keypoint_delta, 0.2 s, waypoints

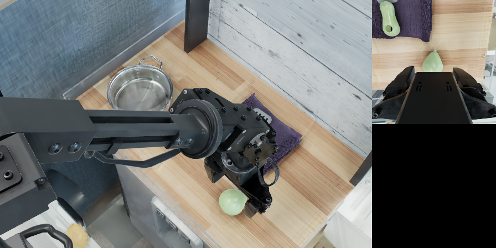R 61 554 235, 3 100 0, 67 -2 -75, 56. Camera 614, 0 86 51, 100 0 0

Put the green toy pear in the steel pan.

R500503501498499500497500499
